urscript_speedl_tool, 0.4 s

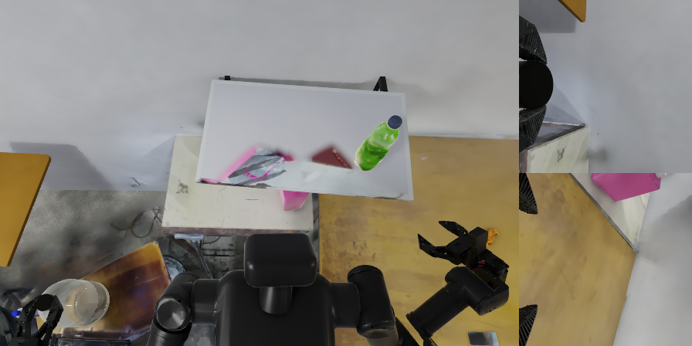R 575 1130 257, -41 59 70, 88 4 47, 95. L -672 1057 18, 0 27 96, 100 0 0, 48. Camera 1338, -1 92 38, 100 1 0

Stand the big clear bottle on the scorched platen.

speedl(in_tool([0.000, 0.000, 0.000, 0.00, 0.00, 0.00]), a=5) # right
rq_move(0) # right
speedl(in_tool([-0.016, -0.001, 0.005, 0.00, 0.00, 0.00]), a=5) # left
rq_move(175) # left
